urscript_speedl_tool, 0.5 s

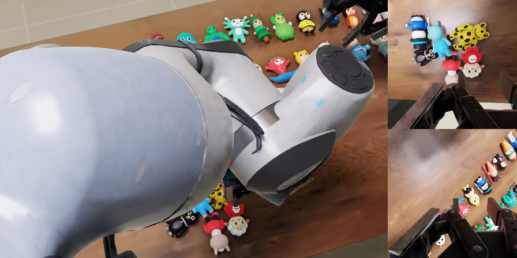R 232 651 550, -44 89 -11, -85 -38 37, 44. L 91 770 308, -19 98 -2, 96 20 18, 49. Camera 864, 0 87 49, 100 0 0

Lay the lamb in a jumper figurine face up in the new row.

speedl(in_tool([0.000, 0.000, 0.000, 0.00, 0.00, 0.00]), a=5) # right
rq_move(129) # right
speedl(in_tool([0.000, 0.000, 0.001, 0.00, 0.01, 0.00]), a=5) # left
rq_move(113) # left
